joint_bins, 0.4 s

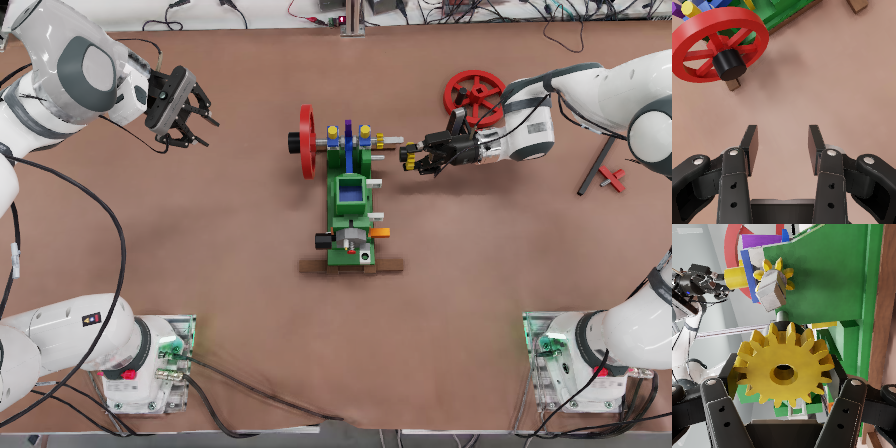R joints 5 40 10 -121 91 96 -61, 440 -130 130, -17 99 2, -15 -1 -99, 69. L joints 16 -21 -28 -139 -41 118 131, 423 320 300, -1 -42 -91, -86 47 -21, 43. Camera -47 30 1042, 33 2 -94, -1 -100 -3

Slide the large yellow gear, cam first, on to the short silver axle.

130 133 131 133 129 128 127 82 128 128 128 128 128 128 128 125
